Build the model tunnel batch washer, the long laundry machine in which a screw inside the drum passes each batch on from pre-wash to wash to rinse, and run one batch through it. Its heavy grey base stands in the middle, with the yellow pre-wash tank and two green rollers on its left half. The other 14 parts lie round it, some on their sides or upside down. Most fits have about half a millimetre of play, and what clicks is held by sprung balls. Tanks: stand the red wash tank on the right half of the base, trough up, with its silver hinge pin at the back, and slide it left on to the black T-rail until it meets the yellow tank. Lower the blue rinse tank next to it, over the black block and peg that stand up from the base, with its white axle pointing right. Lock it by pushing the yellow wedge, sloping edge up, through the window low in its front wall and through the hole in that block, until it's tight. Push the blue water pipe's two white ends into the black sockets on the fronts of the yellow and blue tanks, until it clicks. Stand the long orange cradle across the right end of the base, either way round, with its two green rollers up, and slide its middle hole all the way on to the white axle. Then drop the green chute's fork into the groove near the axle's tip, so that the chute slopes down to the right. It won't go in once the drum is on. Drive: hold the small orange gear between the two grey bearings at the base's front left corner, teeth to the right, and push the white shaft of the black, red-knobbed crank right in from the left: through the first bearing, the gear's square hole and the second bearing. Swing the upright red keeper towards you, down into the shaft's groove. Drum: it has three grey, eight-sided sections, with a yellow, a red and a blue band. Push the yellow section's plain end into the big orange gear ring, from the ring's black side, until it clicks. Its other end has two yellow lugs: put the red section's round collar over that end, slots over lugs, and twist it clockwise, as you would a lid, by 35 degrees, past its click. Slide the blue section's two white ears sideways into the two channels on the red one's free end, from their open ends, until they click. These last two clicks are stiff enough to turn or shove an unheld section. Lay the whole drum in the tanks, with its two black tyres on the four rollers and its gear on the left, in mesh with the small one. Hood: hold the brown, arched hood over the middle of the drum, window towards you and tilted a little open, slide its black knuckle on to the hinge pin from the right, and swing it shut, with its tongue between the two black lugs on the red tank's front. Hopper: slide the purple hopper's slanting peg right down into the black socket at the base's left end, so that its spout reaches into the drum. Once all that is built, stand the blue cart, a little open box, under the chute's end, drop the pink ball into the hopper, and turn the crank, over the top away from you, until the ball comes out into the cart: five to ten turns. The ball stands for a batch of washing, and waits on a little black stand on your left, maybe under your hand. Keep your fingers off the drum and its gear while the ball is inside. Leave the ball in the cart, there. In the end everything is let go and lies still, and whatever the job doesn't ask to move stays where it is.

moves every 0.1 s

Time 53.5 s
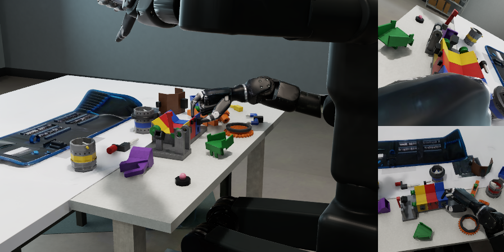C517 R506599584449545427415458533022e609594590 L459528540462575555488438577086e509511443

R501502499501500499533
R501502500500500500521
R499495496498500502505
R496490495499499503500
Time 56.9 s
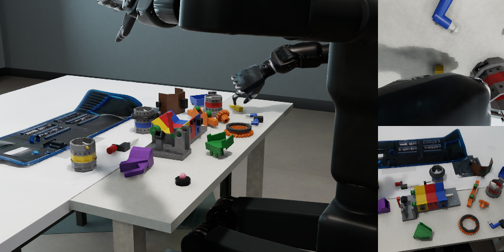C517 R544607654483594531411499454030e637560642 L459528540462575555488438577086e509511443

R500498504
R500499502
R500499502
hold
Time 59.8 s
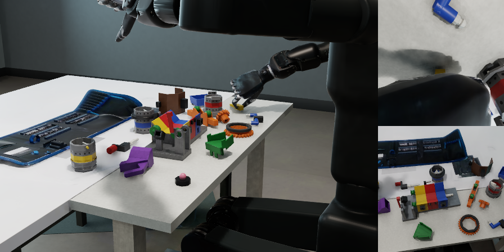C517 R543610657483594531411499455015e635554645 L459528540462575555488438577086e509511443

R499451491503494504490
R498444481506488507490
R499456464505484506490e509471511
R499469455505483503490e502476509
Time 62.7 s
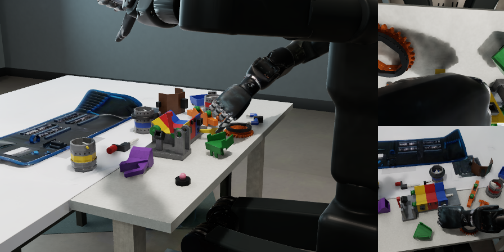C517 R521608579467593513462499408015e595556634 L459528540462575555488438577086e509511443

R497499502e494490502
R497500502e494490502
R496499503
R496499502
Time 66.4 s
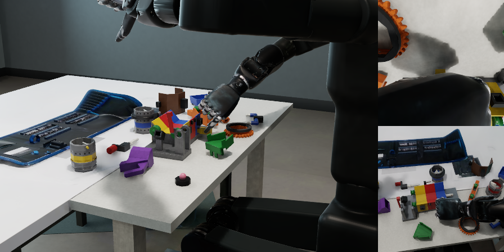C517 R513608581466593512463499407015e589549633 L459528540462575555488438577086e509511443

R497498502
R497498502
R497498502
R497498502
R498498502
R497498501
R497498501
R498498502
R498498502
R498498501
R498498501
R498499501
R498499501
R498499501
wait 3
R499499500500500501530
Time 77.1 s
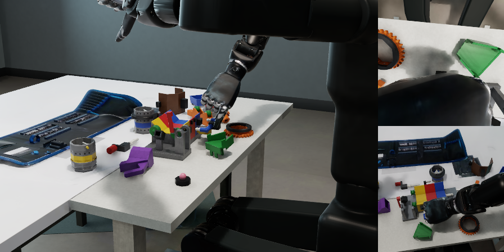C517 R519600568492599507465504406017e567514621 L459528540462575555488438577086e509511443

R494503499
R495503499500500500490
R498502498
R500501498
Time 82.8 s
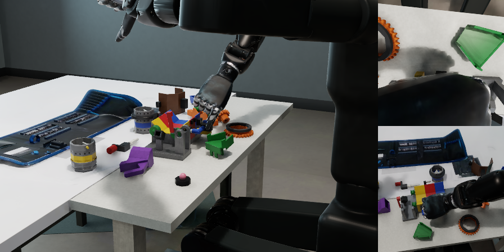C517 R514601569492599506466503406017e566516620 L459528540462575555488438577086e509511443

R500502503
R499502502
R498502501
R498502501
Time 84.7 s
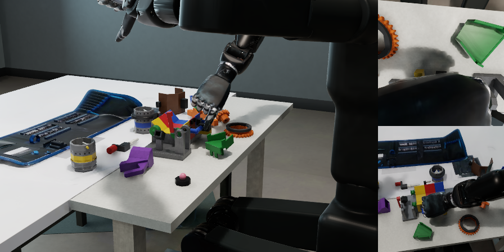C517 R513601570491599507465503406017e566517619 L459528540462575555488438577086e509511443

R497499500
R497499500
R497499500
R497499501
R497499500
R497499500
R497499501
R497499500
R497499500
R497499500
R497499501
R497499501
R497499500
R497499502500498501490
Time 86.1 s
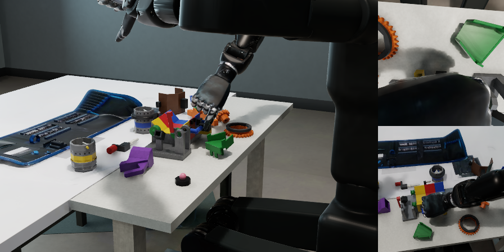C517 R513601570492599507464503407017e566517619 L459528540462575555488438577086e509511443

R496498503501495502490
R496499503501496501490
R497499502
R499499502501500501530
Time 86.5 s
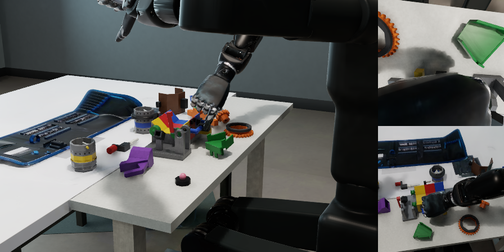C517 R513601570492599506467503405018e565517619 L459528540462575555488438577086e509511443

R501500503501501501530
R501500502500501501518
R502500502500500500505
R502500502
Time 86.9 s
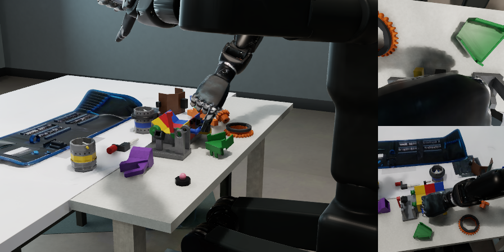C517 R512601570490599506467503406036e565517619 L459528540462575555488438577086e509511443

R502500502
R502500502
R502499502
R501499501
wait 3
R502483498
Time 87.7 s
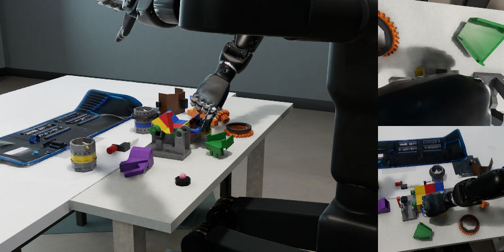C517 R513600570491599507467503406036e566515620 L459528540462575555488438577086e509511443

R504465496
R501454512499503505500
R498453531499506510500
R498470554501514510500
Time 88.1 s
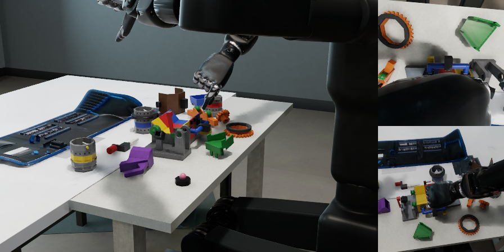C517 R513587574485599506464501407036e570506624 L459528540462575555488438577086e509511443

R500487565502519509500
R502501566502521508500e535513534
R503507565502522507500e533521531
R501514563502524506500
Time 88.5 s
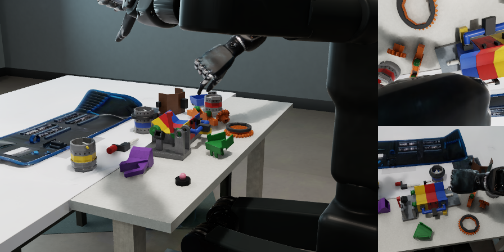C517 R512584602474595517437497422036e583509637 L459528540462575555488438577086e509511443

R499518562502524505500
R497527552503522502500
R496534546503520500500e507542505
R496539527501512498500e505545502
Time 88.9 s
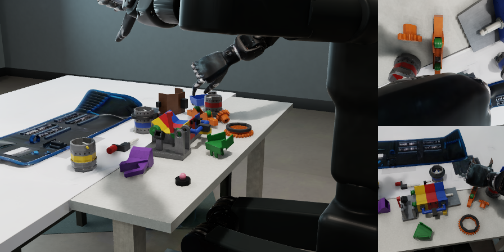C517 R509591624476592530418497443036e588519640 L459528540462575555488438577086e509511443

R498543512498506497500
R501531501499501497500
R500513495
R499503494
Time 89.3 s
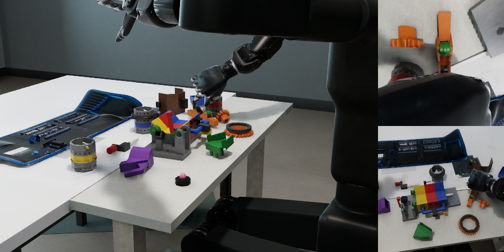C517 R510602627480593530415500447036e588528640 L459528540462575555488438577086e509511443

R498500495
R498500495
R498500495
R499500496
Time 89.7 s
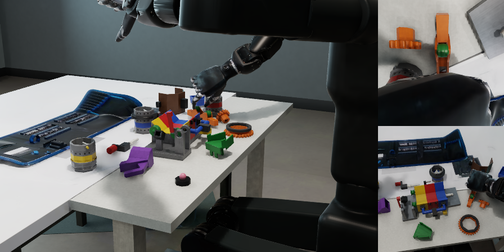C517 R509602626480593530416499446036e588528640 L459528540462575555488438577086e509511443

hold
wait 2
R499505502
R498510503
R498512503
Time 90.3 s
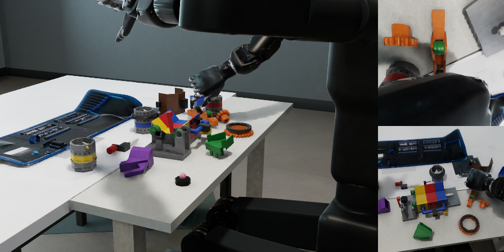C517 R508602626479593530416498446036e587529639 L459528540462575555488438577086e509511443

R499511502e506518500
R501509501e508517502
R503511503
R504512505
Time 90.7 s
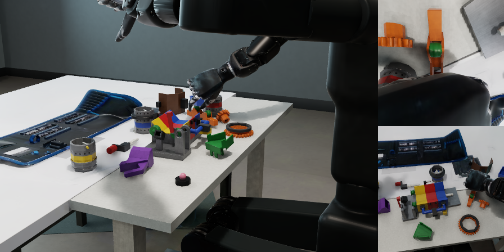C517 R506604626477593529417497445037e588533639 L459528540462575555488438577086e509511443

R503512505
R504513503
R506512502499501497500e506513500
R508512501499501497500e506512501
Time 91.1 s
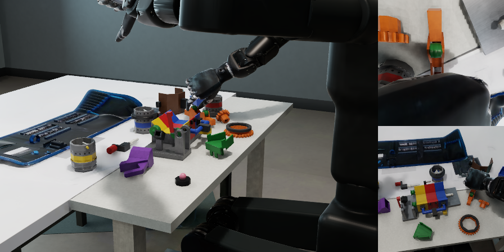C517 R504604627476592530417496445037e589535639 L459528540462575555488438577086e509511443

R509513501499501497461
R509512501500501497461
R508510501500501497490
R502502501
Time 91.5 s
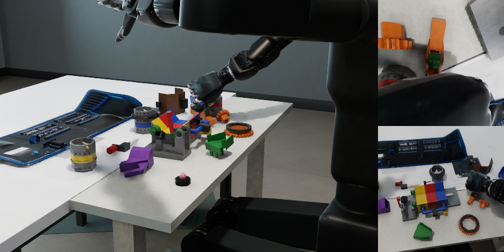C517 R506607627478593530416498445000e589536639 L459528540462575555488438577086e509511443

R501501501
R501501500
R501501500
hold
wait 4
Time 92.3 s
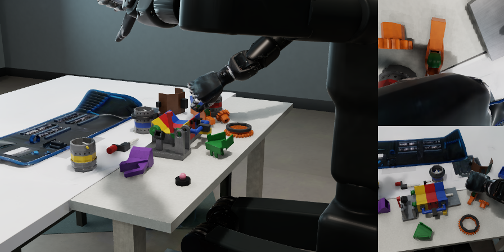C517 R507607627478593530416498445000e589536639 L459528540462575555488438577086e509511443

R501501500500500500538
R501501500500500500538
R502502501500500499523
R501502502500500500506
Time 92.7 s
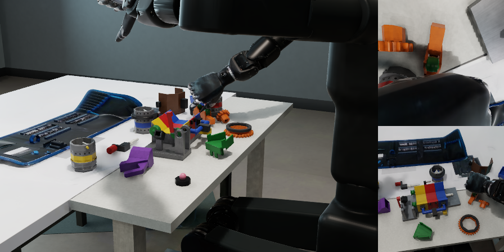C517 R507607627479593529416498445032e589537639 L459528540462575555488438577086e509511443

hold
hold
hold
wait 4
R501487497
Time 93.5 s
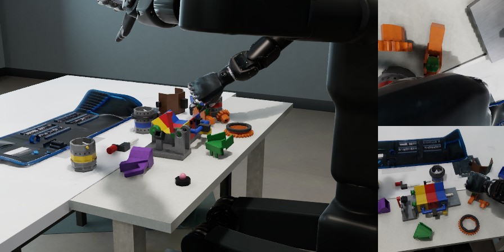C517 R507607627479593529416498445032e590536639 L459528540462575555488438577086e509511443

R503474494
R503467492
R499463492e508488508
R497474495e506495505
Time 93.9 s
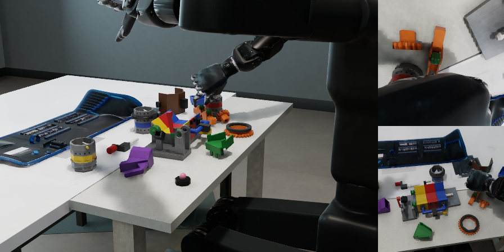C517 R509598624480593529416499446032e592532641 L459528540462575555488438577086e509511443

R497487498
R499496499
R499496498
R498496498
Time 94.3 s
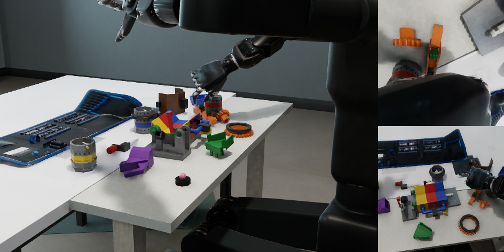C517 R509597624479593529416498446032e592532642 L459528540462575555488438577086e509511443

R498495498
R498496499
R498497499
R499498500
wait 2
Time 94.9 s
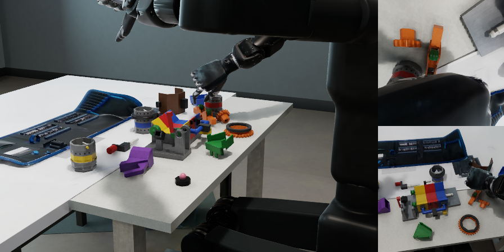C517 R509597624479593529416498446032e593532642 L459528540462575555488438577086e509511443

R508500487507496502493
R516499475513492503493
R524500459514498509500
R525500451515505516500e513575481
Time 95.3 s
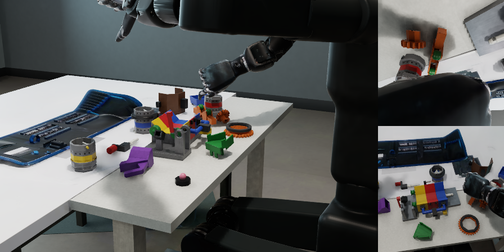C517 R513591617466579551417501444031e593538640 L459528540462575555488438577086e509511443

R525520454506516510500
R524540467499524502500
R509539484497515499500e506557464
R498535496496504498500e512536479
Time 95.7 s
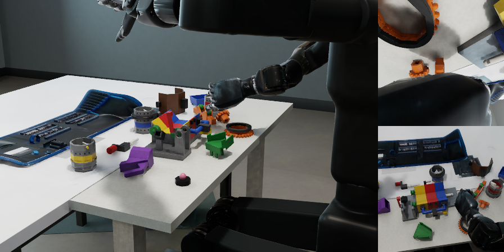C517 R519602609474575560407497463031e595564628 L459528540462575555488438577086e509511443

R499523506499502498500
R502511503
R500503498
R499500497
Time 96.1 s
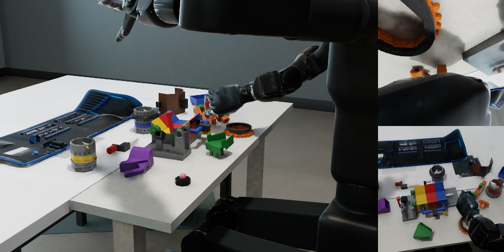C517 R519606611476576561406499465031e598567627 L459528540462575555488438577086e509511443

R499500498
R499500498
hold
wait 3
R498504504
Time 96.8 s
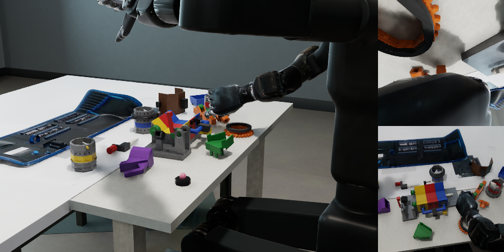C517 R519606610476576561407498464031e598568626 L459528540462575555488438577086e509511443

R497507507
R498508509e511512495
R499507509e514516493
R503510505
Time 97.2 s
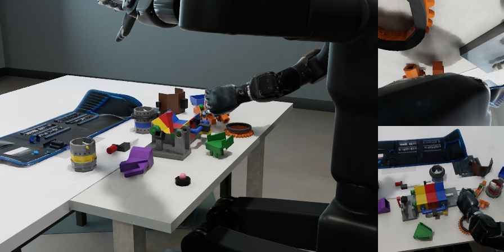C517 R517607613475575561407498464031e600570625 L459528540462575555488438577086e509511443

R503510503
R500507504
R499507505e511515490
R499506505e513518488
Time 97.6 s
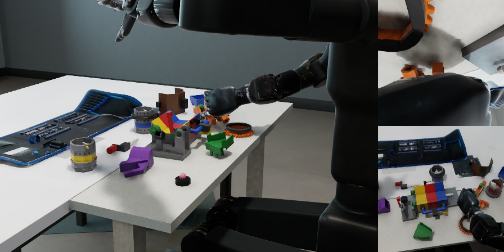C517 R516608615474575561407498464031e602573624 L459528540462575555488438577086e509511443

R503509501498502499500
R503506499
R501502499499500500472
R501501500500500500472
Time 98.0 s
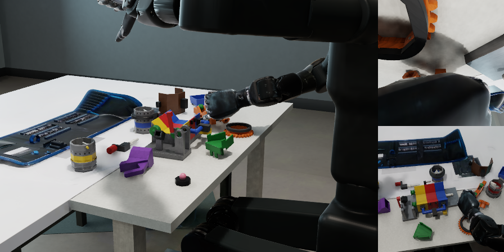C517 R517610615476576560406498465015e604576622 L459528540462575555488438577086e509511443

R501500501500500500489
R500500501500500500489
R500500501500500500489
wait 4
R500484501
R501467503500501500490
R499447504
